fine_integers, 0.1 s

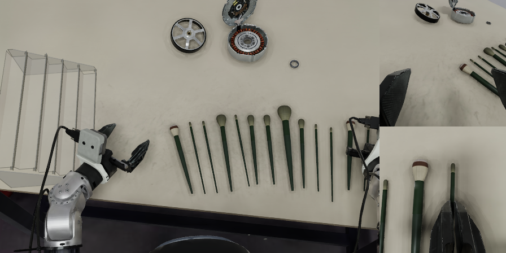R 334 -377 11, 72 -20 -66, -26 -96 0, 4. L 368 120 75, 76 -60 -23, -58 -80 18, 82. Camera 0 4 849, 44 -1 -90, -7 -100 -2
33401,-37742,1064,27382,-3656,12393,383,36764,12000,7523,20637,-5123,15342,8240

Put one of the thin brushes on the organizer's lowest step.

33355,-37288,1976,27563,-3513,12284,0,36555,11765,8561,20617,-5123,15329,4127
